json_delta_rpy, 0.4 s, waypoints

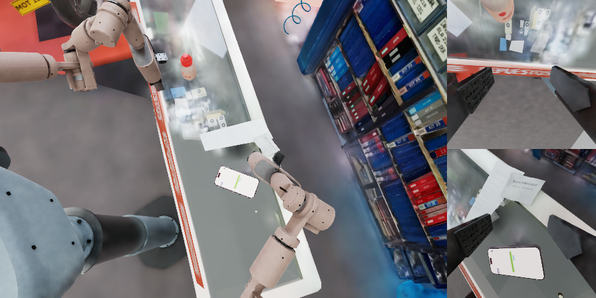R 595 -100 66, 19 42 -89, 38 -86 -33, 81. L 451 337 120, 3 -4 -100, -22 -97 3, 82. Camera 373 -194 993, 14 21 -97, 83 -55 0

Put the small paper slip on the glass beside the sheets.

{"right": {"position": {"x": 37.8, "y": 1.2, "z": -3.0}, "rotation": {"roll": -1.4, "pitch": -22.3, "yaw": 28.4}, "grip": 1.00}, "left": {"position": {"x": -12.7, "y": 52.1, "z": -3.5}, "rotation": {"roll": 2.5, "pitch": 1.8, "yaw": 5.1}}}
